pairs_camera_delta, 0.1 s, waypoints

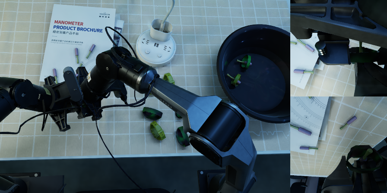R -180 22 755, -52 43 73, 36 89 -27, 61. L -196 28 751, 32 17 93, 36 89 -28, 9. Camera 851, 9 -31 -95

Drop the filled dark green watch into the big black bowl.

R: position x=+0 y=+0 z=-1 rotation rx=-0.3 ry=-0.2 rz=+0.1 grip=-10 | L: position x=+0 y=-1 z=+4 rotation rx=+0.5 ry=-0.8 rz=+0.9 grip=-9
